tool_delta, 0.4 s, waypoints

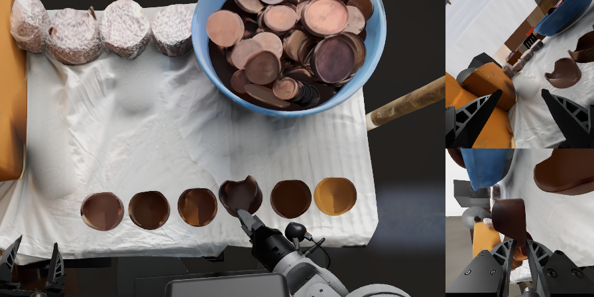R 37 1003 116, -55 47 69, 29 88 -37, 17. L -379 946 45, 3 21 98, 70 69 -16, 79. Camera 1067, 0 97 25, 100 0 0

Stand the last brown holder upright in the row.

R498513510500503504483 L500500500500500500501
